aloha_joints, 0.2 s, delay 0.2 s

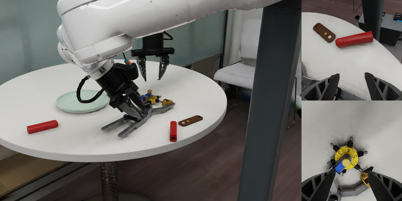R joints 28 -81 -64 -89 -141 6 -41, 434 -107 96, 0 1 -100, -66 -75 -1, 52. L joints 25 -47 -3 -81 -15 -36 -78, 334 100 72, -44 -42 -79, -43 87 -22, 37. Camera -180 770 465, 53 -75 -39, -82 -58 0
[0.437, -0.821, -0.056, -1.411, -0.260, -0.632, -1.357, 0.34, 0.494, -1.410, -1.124, -1.546, -2.454, 0.109, -0.722, 0.48]

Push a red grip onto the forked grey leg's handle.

[0.338, -0.968, 0.045, -1.541, -0.097, -0.827, -1.435, 0.34, 0.501, -1.406, -1.136, -1.545, -2.471, 0.133, -0.721, 0.48]
